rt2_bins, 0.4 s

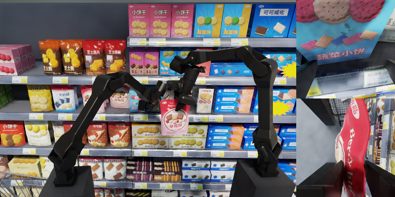R 251 -72 142, -2 33 -94, 100 -2 -2, 21. L 468 -4 26, 75 -16 -64, -22 -98 -1, 86. Camera -554 105 538, 92 -5 -39, -6 -100 0

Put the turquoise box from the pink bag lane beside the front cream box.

0 128 128 128 128 128 128 218 129 129 128 128 128 128 1
